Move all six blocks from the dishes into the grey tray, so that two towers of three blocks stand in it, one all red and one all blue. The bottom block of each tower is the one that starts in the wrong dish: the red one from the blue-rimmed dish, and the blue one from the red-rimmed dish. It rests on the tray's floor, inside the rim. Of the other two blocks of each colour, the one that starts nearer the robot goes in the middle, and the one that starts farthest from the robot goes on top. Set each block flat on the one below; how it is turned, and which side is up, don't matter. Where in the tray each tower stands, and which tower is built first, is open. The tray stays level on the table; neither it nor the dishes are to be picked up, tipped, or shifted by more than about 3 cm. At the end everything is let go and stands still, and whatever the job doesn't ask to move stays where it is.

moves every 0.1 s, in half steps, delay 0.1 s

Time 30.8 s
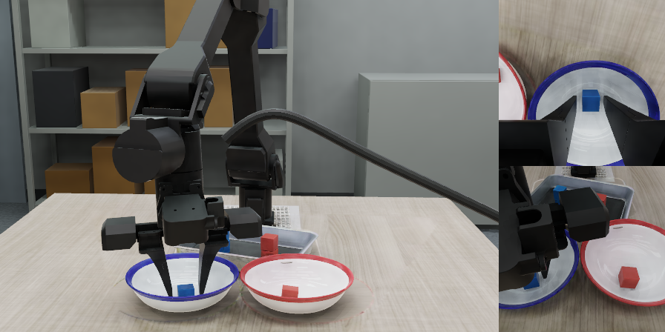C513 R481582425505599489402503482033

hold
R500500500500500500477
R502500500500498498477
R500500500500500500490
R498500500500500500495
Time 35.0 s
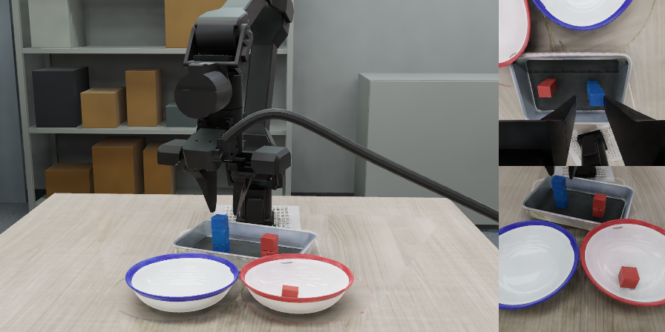C513 R492568464500600500407500537033

R553498394491478509500
R563510386491476509500
R564514379491476509500
R559518388491478509500
R553520398490478507500
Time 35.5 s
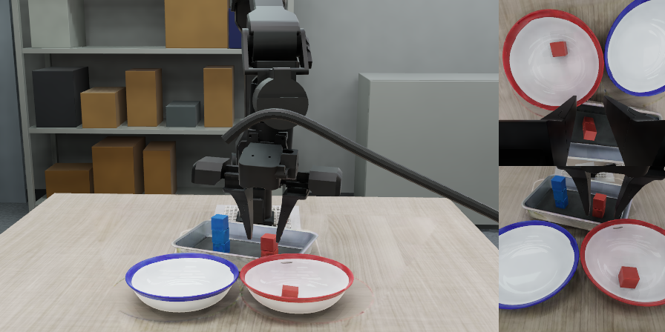C513 R505570440495600494402496520033

R537518427494484504500
R525512450496490504500
R511506477
R504504494
hold
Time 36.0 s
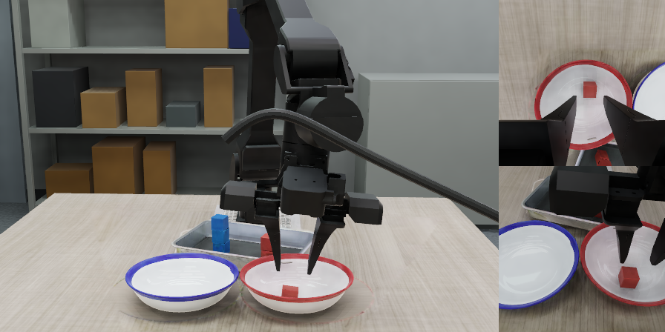C513 R513574424491599488401492508033

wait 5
R498514498500502498500
R496522494496504496500
R496526496
R496524498
R498520496
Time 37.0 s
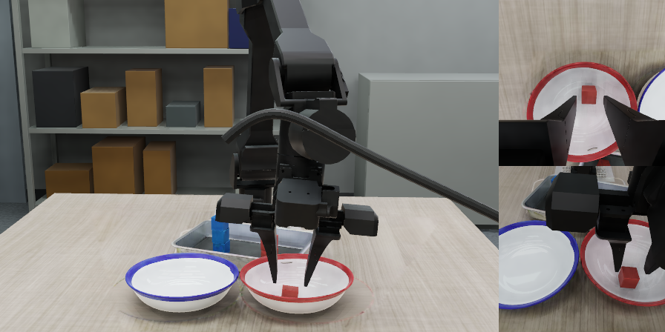C513 R512578423492599487401493509033

R500518496
R500516498
R498512498
R498506498
hold
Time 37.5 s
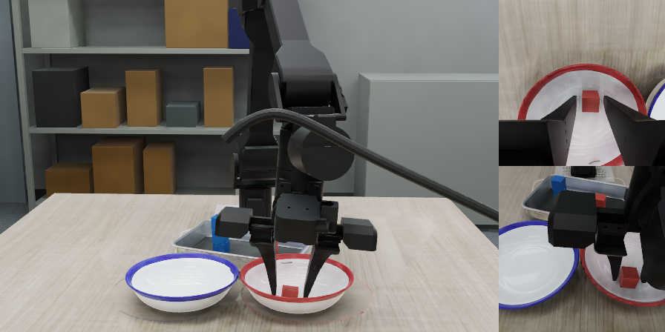C513 R512582422492599487401493510033

hold
hold
hold
R500500500500500500477
R500502500502500500477
R500500500500500500490
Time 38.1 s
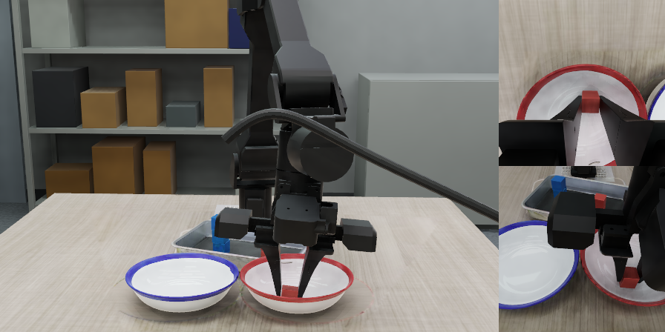C513 R512582422492599487401493510018

R500498500500500500494
R502488502500500500494
R500474500500500500494
R499454508500502498504
R497442520502506498500
